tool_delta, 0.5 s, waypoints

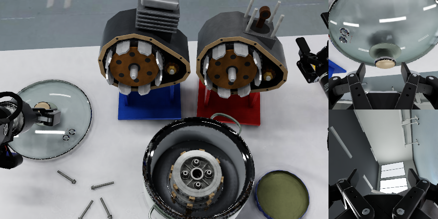R 318 644 540, -32 -13 94, -27 96 5, 87. L -304 832 432, 10 82 56, -98 0 19, 69. Camera 902, 0 89 46, 100 0 0

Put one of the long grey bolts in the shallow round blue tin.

L512494461506505523493
